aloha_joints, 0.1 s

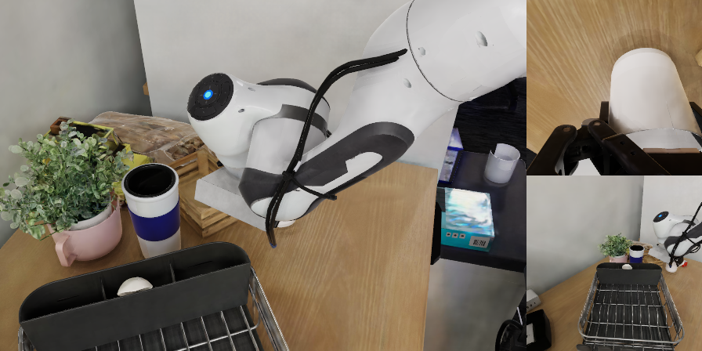R joints 13 48 -28 -94 -12 130 107, 630 -228 63, -18 -47 -86, 94 -33 -2, 71. Camera 477 502 736, 19 -74 -64, -97 -25 0
[0.220, 0.842, -0.494, -1.633, -0.204, 2.266, 1.874, 0.81]

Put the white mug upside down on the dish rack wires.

[0.098, 0.733, -0.405, -1.631, -0.041, 2.139, 1.646, 0.35]
